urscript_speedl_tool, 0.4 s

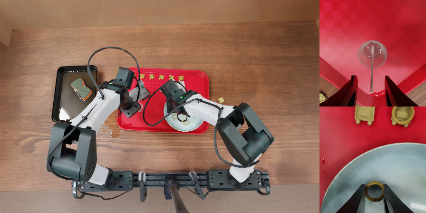R 62 898 303, -2 94 33, 100 -1 9, 23. L -129 859 275, 12 99 10, 66 0 -75, 35. Camera 928, -1 95 31, 100 1 0

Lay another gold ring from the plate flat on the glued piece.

speedl(in_tool([0.153, -0.018, -0.133, -0.05, -0.06, -0.03]), a=5) # right
rq_move(223) # right
speedl(in_tool([-0.048, 0.004, -0.047, 0.07, 0.40, 0.03]), a=5) # left
rq_move(160) # left
